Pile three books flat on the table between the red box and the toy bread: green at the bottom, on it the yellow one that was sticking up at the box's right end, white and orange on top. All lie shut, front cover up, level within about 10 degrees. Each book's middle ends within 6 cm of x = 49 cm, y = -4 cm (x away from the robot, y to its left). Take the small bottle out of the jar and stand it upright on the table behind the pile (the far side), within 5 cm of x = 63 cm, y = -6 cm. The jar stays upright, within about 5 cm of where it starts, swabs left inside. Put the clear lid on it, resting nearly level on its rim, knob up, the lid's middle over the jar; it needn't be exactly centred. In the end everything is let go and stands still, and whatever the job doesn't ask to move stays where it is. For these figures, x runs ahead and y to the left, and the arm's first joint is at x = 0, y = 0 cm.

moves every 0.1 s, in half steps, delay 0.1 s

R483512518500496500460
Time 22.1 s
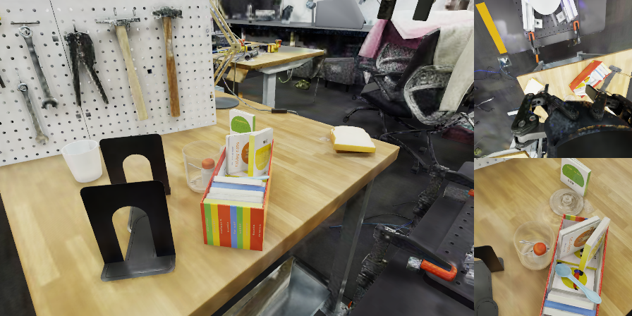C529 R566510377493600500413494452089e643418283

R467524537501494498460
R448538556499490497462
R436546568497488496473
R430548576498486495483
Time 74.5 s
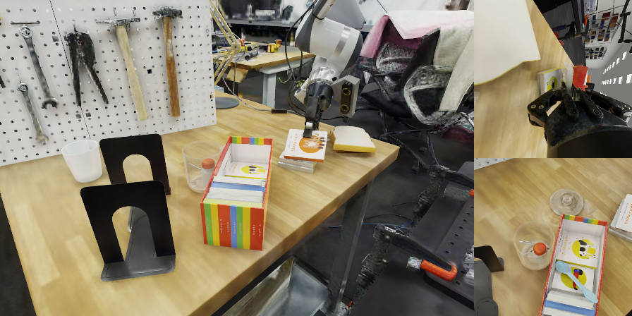C529 R543578417465549420478413456014e592462389

R478504507498508508490
R483502507499506506490
R490500506500504504490
R495498504
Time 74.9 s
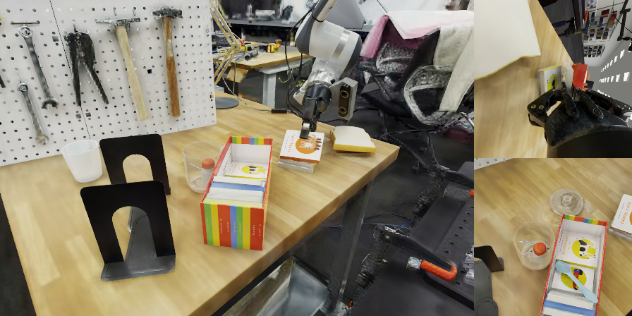C529 R541579417462547420479412458014e592463389

R498496504
hold
hold
hold
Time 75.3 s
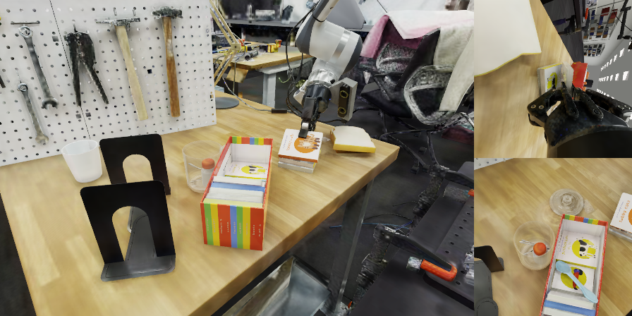C529 R540579418461547421480412458014e592464389

R501500498502500501540
R503500499502500501540
R503498499502500501540
R502498496500500500535
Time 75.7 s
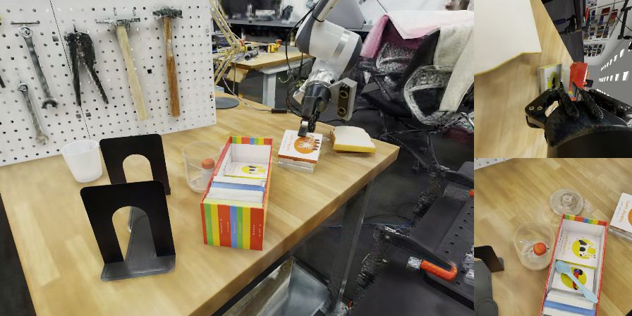C529 R540579418461547421480412458035e592464389

R502498496500500500525
R502498496500500500516
R502498496500500500506
R502498496
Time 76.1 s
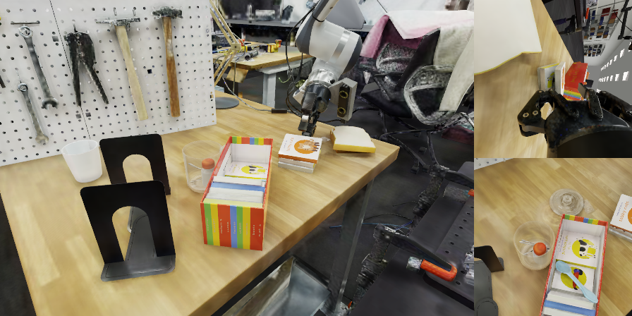C529 R540579418461547421480412458061e592464389

R502498496
R502498496
hold
hold
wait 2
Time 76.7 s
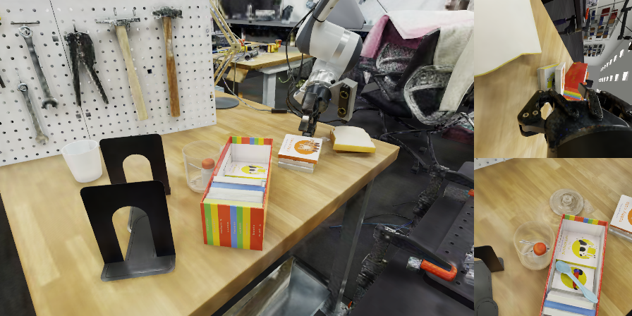C529 R540579417461547421480412458061e592463389

hold
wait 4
R511500522
R520498543
R529482561505500496500
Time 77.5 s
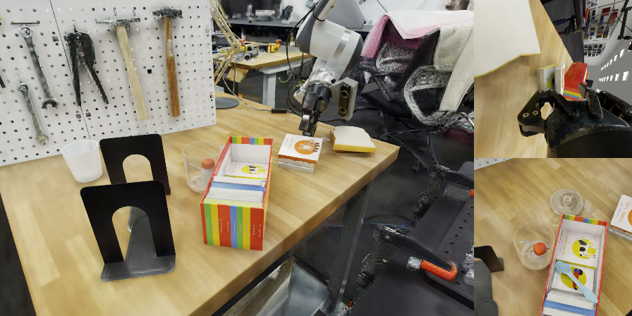C529 R541578418460547421480412457061e593463389

R535466571510500490500
R526436550518500478500
R515410526526500468500
R485408494535500460500
